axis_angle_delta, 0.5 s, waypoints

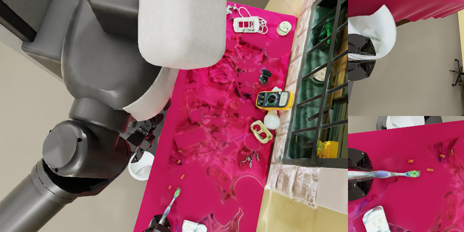R 167 -422 38, 13 43 -89, 96 -27 1, 12. L -28 -254 -56, -26 -72 -64, -94 33 0, 5. Camera 148 -200 967, -5 17 -98, 96 26 0

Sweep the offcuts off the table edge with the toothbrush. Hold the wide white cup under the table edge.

right rotation: 0.91 0.33 -0.26 0.1; gripper: 0.0
left position: 0.2 -1.0 0.1; rotation: -0.35 -0.80 -0.50 0.5; gripper: 0.0
